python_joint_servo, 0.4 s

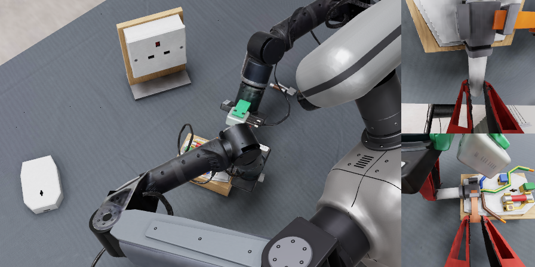R joints 20 153 -71 3 -51 -40, 329 18 84, -26 63 -73, 92 39 0, 14. L joints -14 155 -43 31 84 -130, 240 37 68, -2 -28 -96, 36 -90 26, 20. Camera -28 461 1132, 36 -33 -87, -68 -73 0
right.servo_j([0.341, 2.666, -1.243, 0.055, -0.894, -0.692])
right.gripper.move(0.014)
left.servo_j([-0.251, 2.709, -0.749, 0.543, 1.473, -2.274])
left.gripper.move(0.020)

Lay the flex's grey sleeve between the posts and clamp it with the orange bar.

right.servo_j([0.329, 2.704, -1.240, 0.057, -0.851, -0.691])
right.gripper.move(0.000)
left.servo_j([-0.247, 2.720, -0.748, 0.549, 1.460, -2.273])
left.gripper.move(0.000)
